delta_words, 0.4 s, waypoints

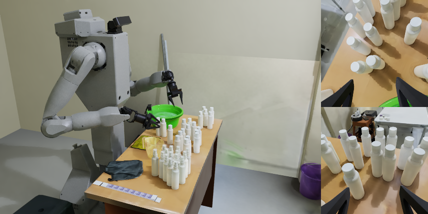R -15 720 1662, 94 34 3, 1 6 -100, 65. L 119 657 1858, 28 78 -56, -96 26 -12, 54. Camera 884, 0 34 94, 100 0 0

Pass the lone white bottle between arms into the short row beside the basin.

R right 13 down 63 away 50 tipnear 3 ccw 5 open 1 L left 19 up 22 near 21 tipaway 3 cw 19 tipleft 8 open 1
